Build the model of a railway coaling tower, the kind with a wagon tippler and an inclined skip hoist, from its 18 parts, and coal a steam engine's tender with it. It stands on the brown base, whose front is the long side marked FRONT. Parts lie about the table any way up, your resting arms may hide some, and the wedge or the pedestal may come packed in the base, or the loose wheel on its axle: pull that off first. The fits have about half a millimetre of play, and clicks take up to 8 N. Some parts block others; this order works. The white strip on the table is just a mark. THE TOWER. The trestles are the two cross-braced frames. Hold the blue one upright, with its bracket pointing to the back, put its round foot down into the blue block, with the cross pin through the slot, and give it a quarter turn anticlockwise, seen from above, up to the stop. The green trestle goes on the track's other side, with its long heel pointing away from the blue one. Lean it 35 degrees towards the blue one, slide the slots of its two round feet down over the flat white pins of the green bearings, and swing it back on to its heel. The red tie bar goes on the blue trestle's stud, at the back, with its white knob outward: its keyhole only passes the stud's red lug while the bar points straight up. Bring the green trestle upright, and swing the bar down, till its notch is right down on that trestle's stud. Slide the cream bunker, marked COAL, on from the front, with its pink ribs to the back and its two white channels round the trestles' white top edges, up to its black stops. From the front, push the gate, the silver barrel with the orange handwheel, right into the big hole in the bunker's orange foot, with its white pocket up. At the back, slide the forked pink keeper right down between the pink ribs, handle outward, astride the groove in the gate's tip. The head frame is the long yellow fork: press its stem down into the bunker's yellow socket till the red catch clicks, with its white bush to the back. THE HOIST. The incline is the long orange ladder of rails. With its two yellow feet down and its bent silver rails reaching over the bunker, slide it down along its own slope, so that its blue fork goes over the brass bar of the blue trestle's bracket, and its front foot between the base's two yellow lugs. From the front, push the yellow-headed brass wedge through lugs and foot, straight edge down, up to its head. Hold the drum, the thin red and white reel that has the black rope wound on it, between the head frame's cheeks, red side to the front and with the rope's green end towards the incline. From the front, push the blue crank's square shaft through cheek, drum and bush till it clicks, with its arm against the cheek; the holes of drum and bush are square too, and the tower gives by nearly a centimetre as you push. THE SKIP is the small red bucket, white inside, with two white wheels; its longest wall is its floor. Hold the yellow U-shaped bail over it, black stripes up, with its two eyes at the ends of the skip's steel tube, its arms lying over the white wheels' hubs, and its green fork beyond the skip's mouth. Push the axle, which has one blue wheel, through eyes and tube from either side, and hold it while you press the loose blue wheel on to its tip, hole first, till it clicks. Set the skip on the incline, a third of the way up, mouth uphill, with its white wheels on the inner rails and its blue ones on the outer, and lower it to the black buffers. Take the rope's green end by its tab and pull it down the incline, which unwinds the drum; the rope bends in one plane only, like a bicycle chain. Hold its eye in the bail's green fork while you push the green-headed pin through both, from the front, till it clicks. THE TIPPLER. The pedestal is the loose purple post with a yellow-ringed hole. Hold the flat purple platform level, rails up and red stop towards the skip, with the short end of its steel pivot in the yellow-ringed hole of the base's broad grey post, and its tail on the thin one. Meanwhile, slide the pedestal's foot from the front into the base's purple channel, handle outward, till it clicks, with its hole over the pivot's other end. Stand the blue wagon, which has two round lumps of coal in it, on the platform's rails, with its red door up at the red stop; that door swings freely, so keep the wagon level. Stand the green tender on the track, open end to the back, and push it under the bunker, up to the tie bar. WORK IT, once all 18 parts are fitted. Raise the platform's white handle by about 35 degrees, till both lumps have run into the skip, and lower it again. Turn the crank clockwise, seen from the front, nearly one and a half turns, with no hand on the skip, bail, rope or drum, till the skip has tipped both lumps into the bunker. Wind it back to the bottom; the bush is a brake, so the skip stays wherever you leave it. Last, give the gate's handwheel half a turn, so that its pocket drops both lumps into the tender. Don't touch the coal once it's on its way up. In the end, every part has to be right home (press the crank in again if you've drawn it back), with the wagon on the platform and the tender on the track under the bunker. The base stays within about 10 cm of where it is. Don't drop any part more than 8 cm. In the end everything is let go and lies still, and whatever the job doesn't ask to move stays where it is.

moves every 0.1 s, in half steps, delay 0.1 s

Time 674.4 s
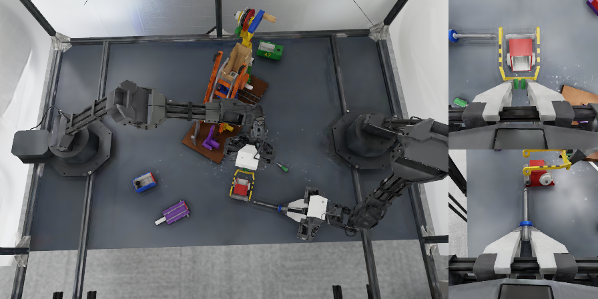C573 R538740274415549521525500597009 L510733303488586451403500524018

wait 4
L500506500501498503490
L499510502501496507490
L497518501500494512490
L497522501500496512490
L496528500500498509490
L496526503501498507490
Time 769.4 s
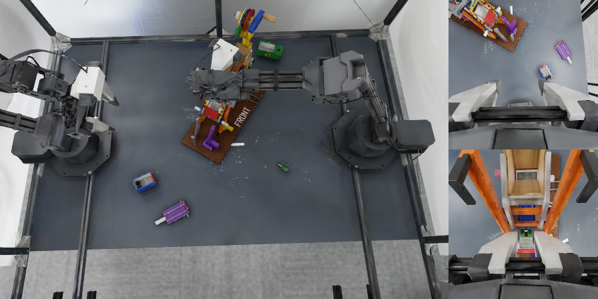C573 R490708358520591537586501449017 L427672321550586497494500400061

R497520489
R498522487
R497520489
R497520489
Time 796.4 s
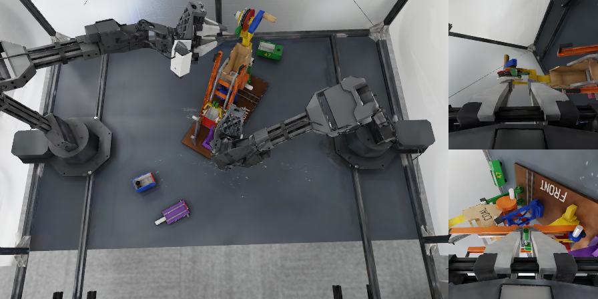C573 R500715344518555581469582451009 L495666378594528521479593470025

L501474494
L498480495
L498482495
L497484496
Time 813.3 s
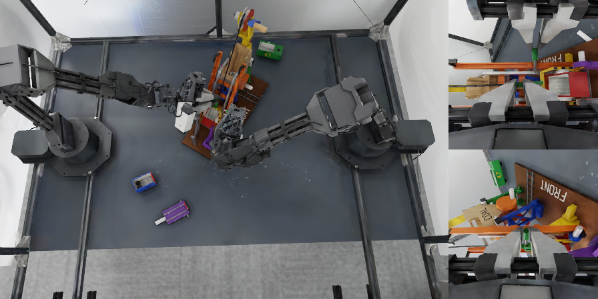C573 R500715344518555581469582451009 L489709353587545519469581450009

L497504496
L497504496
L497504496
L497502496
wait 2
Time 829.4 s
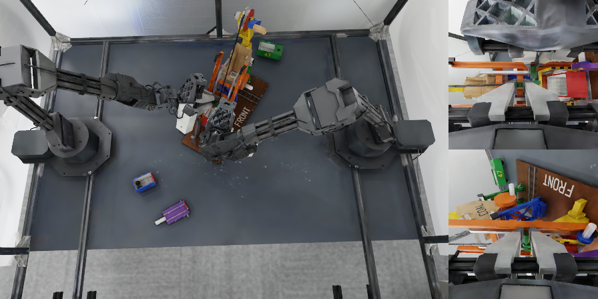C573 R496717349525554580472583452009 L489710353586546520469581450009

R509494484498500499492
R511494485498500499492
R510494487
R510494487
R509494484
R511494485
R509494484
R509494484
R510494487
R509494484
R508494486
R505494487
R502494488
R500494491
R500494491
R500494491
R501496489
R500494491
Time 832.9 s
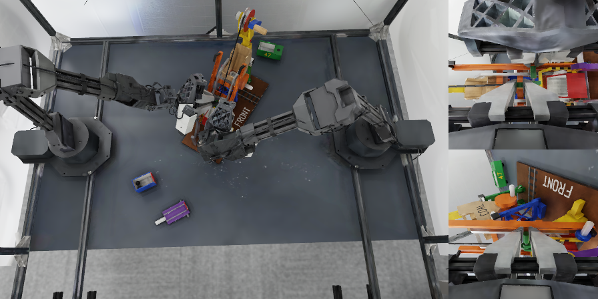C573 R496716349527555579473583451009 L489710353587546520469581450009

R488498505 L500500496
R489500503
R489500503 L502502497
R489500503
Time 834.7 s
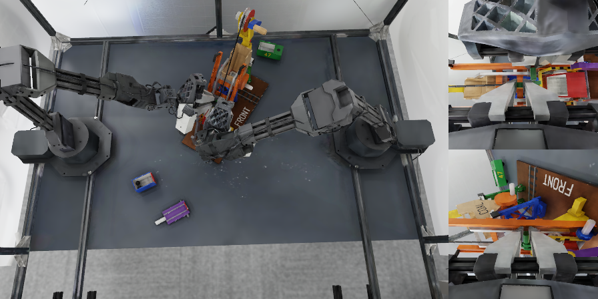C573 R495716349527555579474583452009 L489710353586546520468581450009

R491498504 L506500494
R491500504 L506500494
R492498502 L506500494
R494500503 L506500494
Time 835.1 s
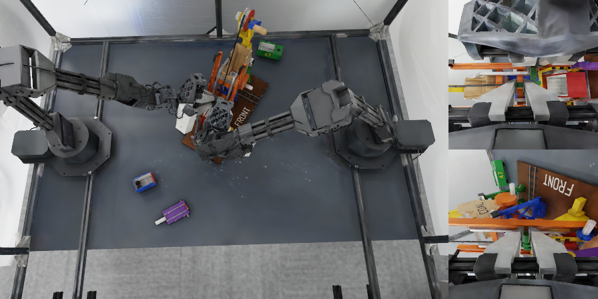C573 R495716349528554579474584452009 L489710353586547520468581450009

R494500503 L506500494
R492498502 L506498494
R494500503 L506498494
R494500503 L506498494
R494500503 L506500494
R493500505 L507498492
R493500505 L507498492
R492500507 L508494491
R492500507 L509496489
R493500508 L509494489
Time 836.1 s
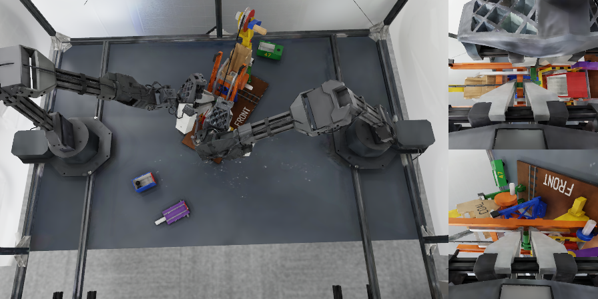C573 R495716349528554579474584452009 L489710353586547520468581450009

R493500508 L509494489
R493500508 L510492487
R493502508 L510494487
R493500508 L511492488
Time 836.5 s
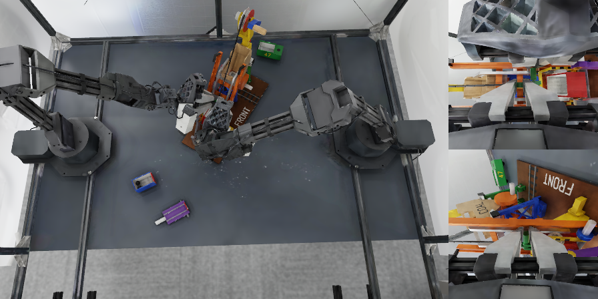C573 R494716349528554579474584452009 L489710353586547521468580450009

R493500508 L511492488
R493502508 L510494487
R493502508 L510494487
R493500508 L511492488
R493502508 L510494487
R493500508 L510494487
R495500509 L511492488
R495500509 L512490486
R494500510 L513488484
R496500511 L514486483
R496500511 L514486483
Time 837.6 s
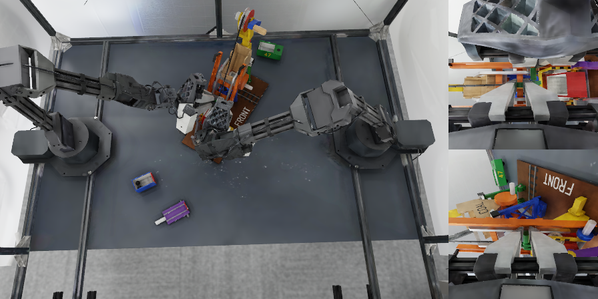C573 R494716349528554579474584452009 L489710353585548521468580450009

R496500511 L515484481500504496492
R497500510 L515486481500506496492
R496500511 L514484483500506496492
R496500511 L515486481500506496492
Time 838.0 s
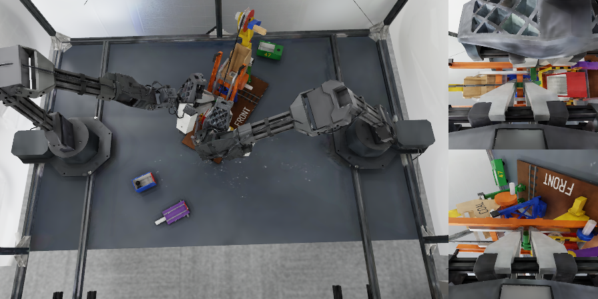C573 R494716349528554579474584452009 L489710353585548521468580449009

R498500512 L515486481500504496492
R498500512 L514486483500504496492
R496500511 L515486481500506496492
R498500512 L514486483502506497492
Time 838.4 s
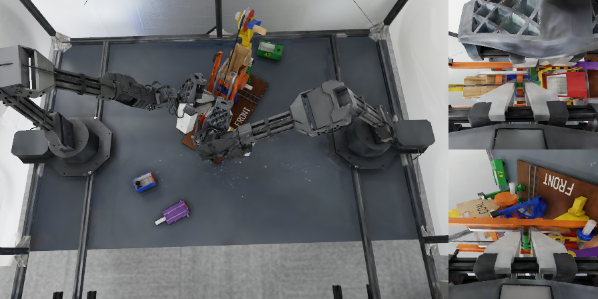C573 R494716349528554579474584452009 L489710353585548521468580449009

R496500511 L514486483500504496492
R498500512 L515484481500504496492
R498500512 L515484481502506497492
R496500511 L517484482502506497492
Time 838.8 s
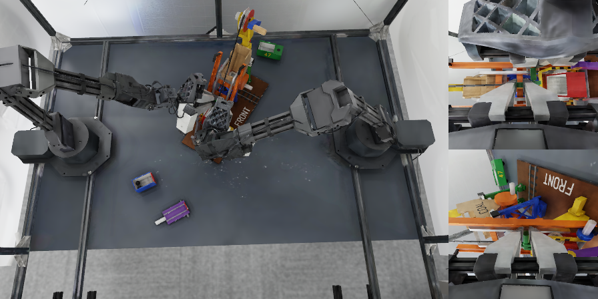C573 R494716349528554579474584452009 L489710353585548521468580449009

R498500512 L515484481502508497492
R498500512 L514484483501508494492
R497500510 L515486481501506494492
R498500512 L514486483503506495492
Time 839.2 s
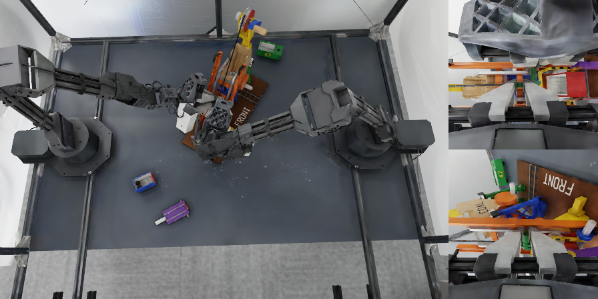C573 R494716349528554579474584452009 L489710353585548520467579449009

R496500511 L512488479502506497492
R498500512 L511490476502506497492
R498500512 L508492477500504496492
R496500511 L508492477502506497492
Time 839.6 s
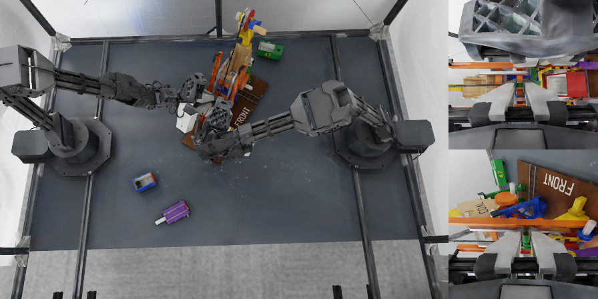C573 R494716349528554579474584452009 L489710353585548521467579449009

R498500512 L509494475502506497492
R498502512 L507494474502506497492
R498502512 L509494475500506496492
R498502512 L509494475500508496492
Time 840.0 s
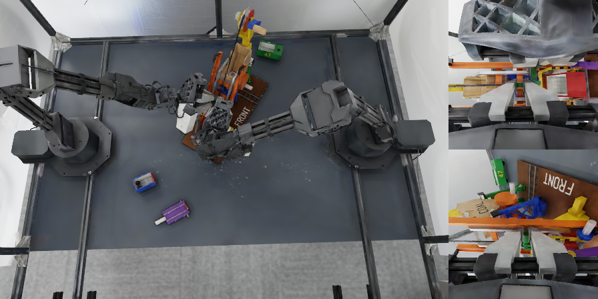C573 R494716349527554579474584452009 L489710353585548521468580449009

R496502511 L507494474499506497492
R498502512 L509494475501506498492
R498502512 L509494475501506498492
R498502512 L509494475501506498492
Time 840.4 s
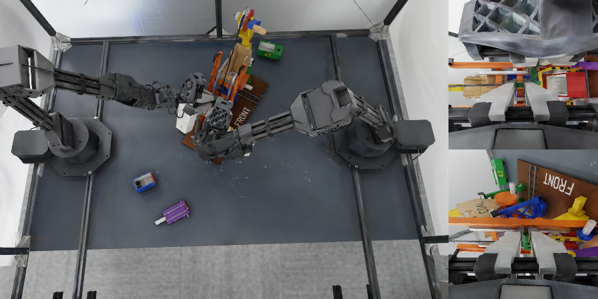C573 R494716349527554579474584452009 L489710353585548521468580449009

R498502512 L509494475501506498492
R498502512 L509494475501506498492
R498502512 L509494475501508498492
R499502511 L506496478501508498492
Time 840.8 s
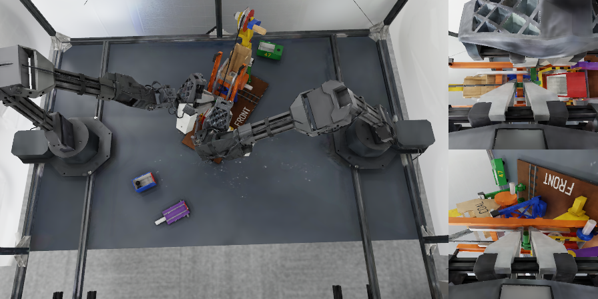C573 R494716349527554579474584452009 L489710353585548521468580449009

R498502508 L504498481499506497492
R497500505 L500500484499506497492
R498500503 L498504487
R497500501 L497506489
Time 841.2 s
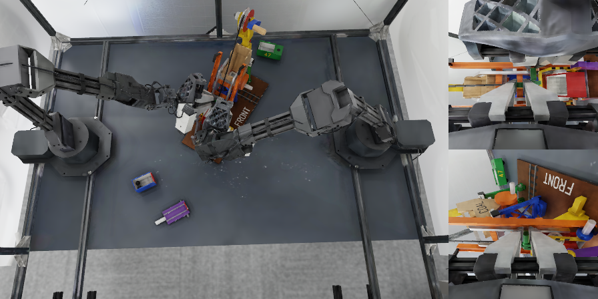C573 R494716349527554580474584452009 L489710353586547520468580449009

L495508493
L495508493
L497508494
R499502502499500502514 L498506492501502503514
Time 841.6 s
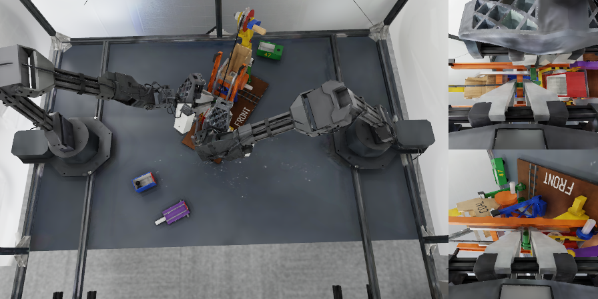C573 R494716349527554580474584452009 L489710353587546519468581450009

R500502500498500503506 L497508494499502502506
L498508492
R500506500 L498504495
R500506500 L498504495
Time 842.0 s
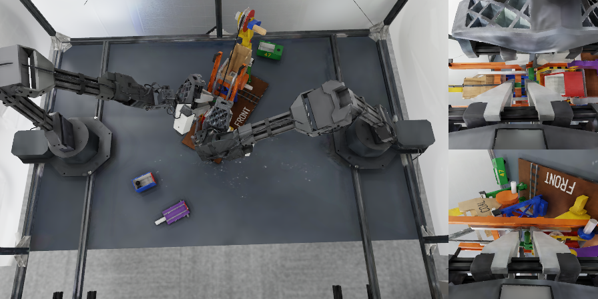C573 R494715349527554580474584452013 L488710352587546519468580450016

R500506500 L500504496
R500506500 L500504496
R500504500 L499504497
R500506500 L499504497
R499506502 L499502497
R500506500 L500504496
R500506500
R500506500 L499504497
R500504500 L499504497
R499504502 L500504496
R500506500
R500506500
R503504499 L501502498
R505504498 L498502499
R509502496 L502498501
R513502493 L502498501
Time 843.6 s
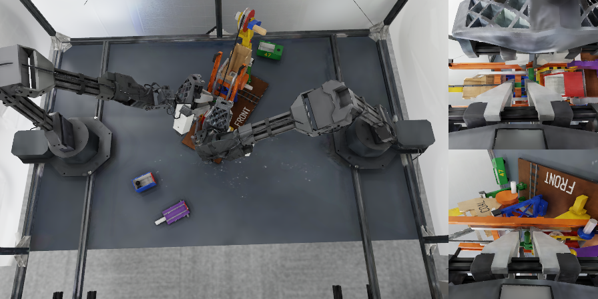C573 R494715349526554580474584452013 L488710352587546518468580450016

R517500491 L503496504
R520498493 L502494505
R521496491 L502494505
R521496491 L502496505
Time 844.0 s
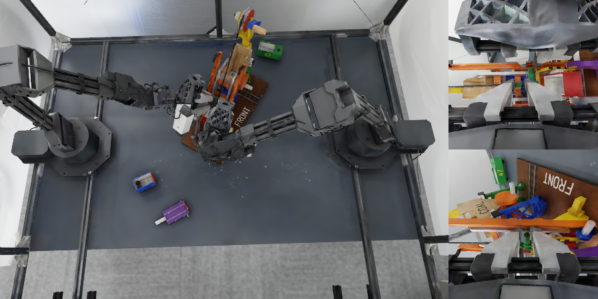C573 R495716349525554580473583452013 L488710352587547517467580450016

R517496491 L502496505500498500484
R516496493 L502496505500498500484
R513498493 L502498501502500501491
R512496495 L502502501502500501491
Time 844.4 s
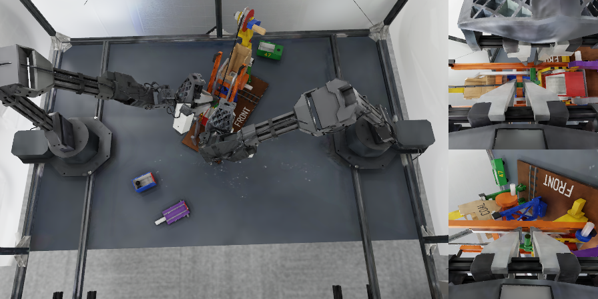C573 R496716348525554580473583452013 L488710352587546518468580450009

R513496493 L502500501500500500491
R513498493497502498486
R511500497498502499486
R506498497
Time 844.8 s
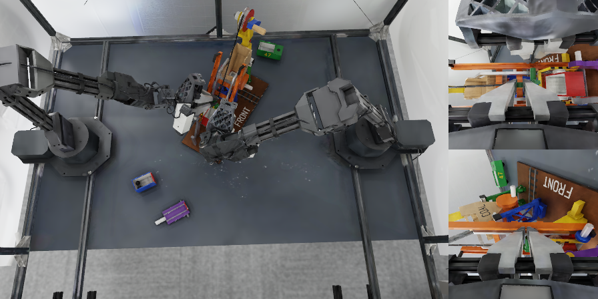C573 R497715348525555579473583451000 L488710352587546518468581450009

R504498500
hold
hold
hold
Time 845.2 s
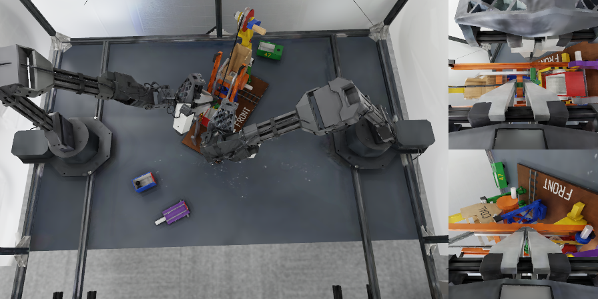C573 R497715348526555579473583451000 L488710352587546518468581450009

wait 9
R497500501 L503500504
R495500502 L503498504
R494500503 L502496505
R493500505 L503494506
R490500506 L503494506
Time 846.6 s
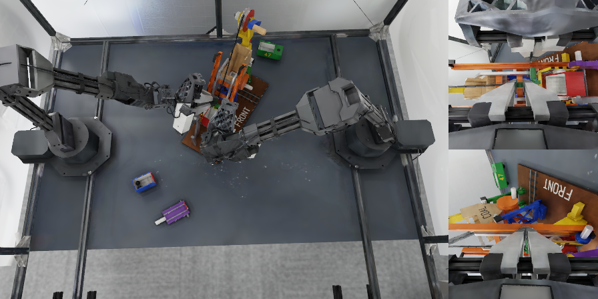C573 R497715348526555579472583451000 L488710352587546518467580450009

R489502508 L503492506
R490504506 L503494506
R491506509 L503494506
R491508509 L503494506
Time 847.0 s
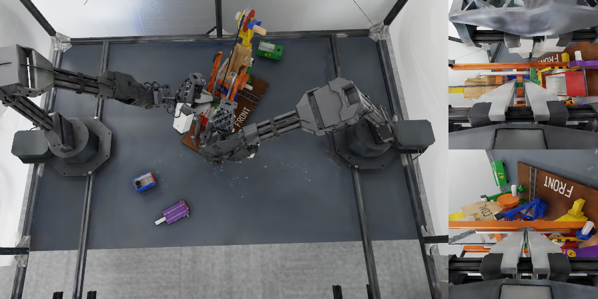C573 R496714348525556579472582451000 L488710352587547517467580450009

R492510509 L503492506
R492512509 L502494505
R492512509 L503494506
R493510512 L503494506
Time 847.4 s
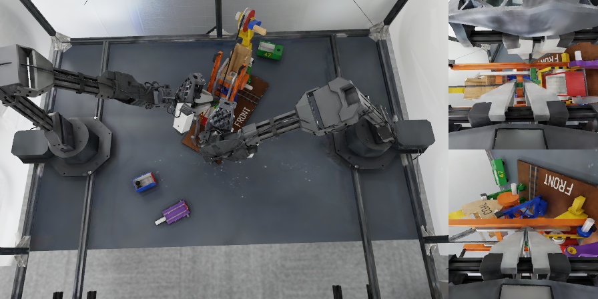C573 R495714347524556579472582451000 L488710352587547517467580450009

R493512512 L503492506
R493512512 L502494505
R493512512 L503494506
R491512511 L503492506
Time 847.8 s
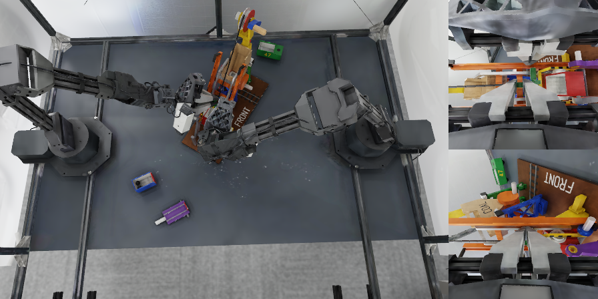C573 R495714348525556579472582451000 L488710352587547517467580450009

R491512511 L503494506
R494512510 L503494506
R495514509 L503492506
R495514509 L503494506
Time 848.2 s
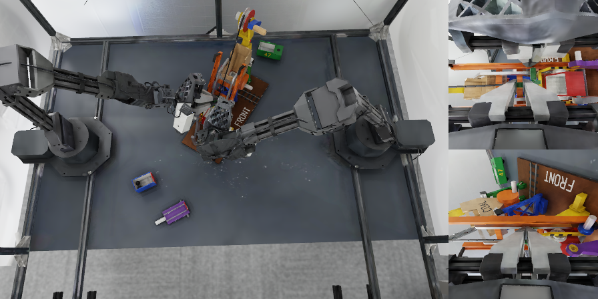C573 R494714348525556579472582451000 L488710353587547517467580450009

R497512510 L503492506
R497514510 L503490506
R498510508 L503492506
R499510506 L503494506
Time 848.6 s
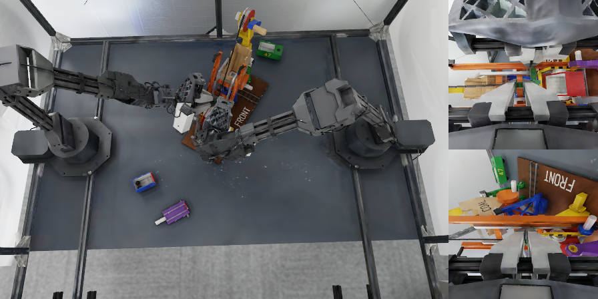C573 R494714349525555580472583451000 L488710353587547517467580450009

R499508506 L503494506
R500500500 L500500500
hold
hold
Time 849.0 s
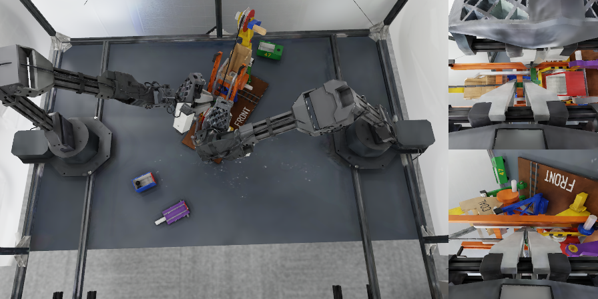C573 R494714349525555580473583452000 L488710353587546518467580450009

hold
hold
R500500496 L500500500500502500514
R502498492 L499498502500502500508
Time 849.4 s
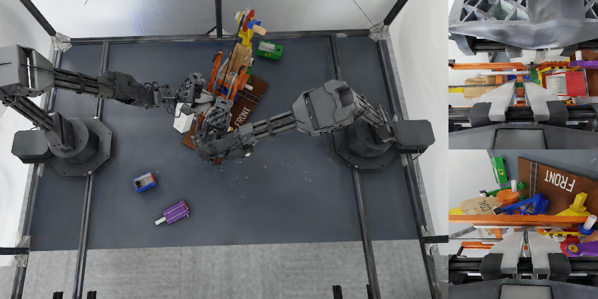C573 R494714349526555579473583451000 L488710353587546518467580450010

R504494489 L501498503500500500505
R504490484 L502496505
R504490484 L502494505
R505488482 L503496504
